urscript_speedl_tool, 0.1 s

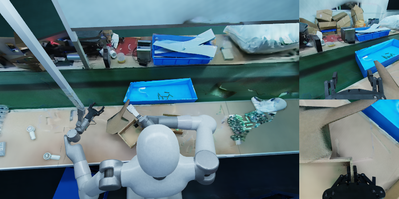R -83 1212 476, -29 87 39, 70 -9 71, 5. L -357 1138 565, 44 12 89, 90 -6 -43, 70. Camera 1332, 0 88 48, 100 0 0

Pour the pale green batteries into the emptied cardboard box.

speedl(in_tool([-0.075, -0.145, 0.054, -0.15, -0.11, 0.72]), a=5) # right
rq_move(255) # right
speedl(in_tool([0.000, 0.000, 0.000, 0.00, 0.00, 0.00]), a=5) # left
rq_move(0) # left
